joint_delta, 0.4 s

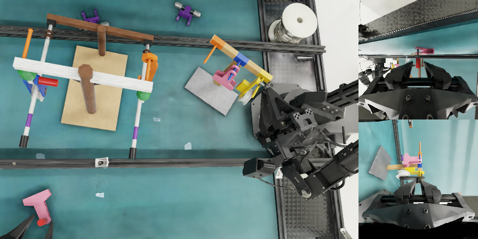R joints 72 -2 65 -40 106 78, 19 -340 162, 93 36 -7, 9 -3 100, 11. L joints -56 42 -7 47 98 44, -236 123 54, 81 -33 -49, 38 93 0, 33. Camera -171 -3 758, 22 -22 -95, -3 -97 22

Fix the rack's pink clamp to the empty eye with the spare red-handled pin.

R502516510502503500489 L500500500500500500467
